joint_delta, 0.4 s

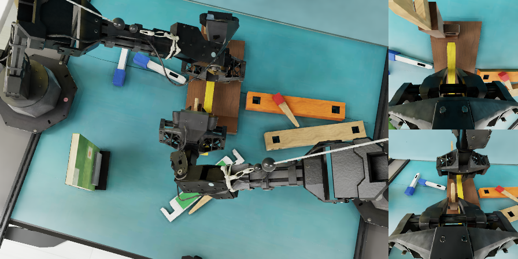R joints 16 39 -9 -60 81 119, 44 42 99, 86 13 -50, 14 -99 -1, 24. L joints 16 27 0 14 61 -89, 163 32 54, 21 3 -98, 15 -99 0, 19. Camera -206 -21 979, 23 6 -97, 26 -97 0

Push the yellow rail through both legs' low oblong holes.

R500500500500500500498 L514504497498496511498
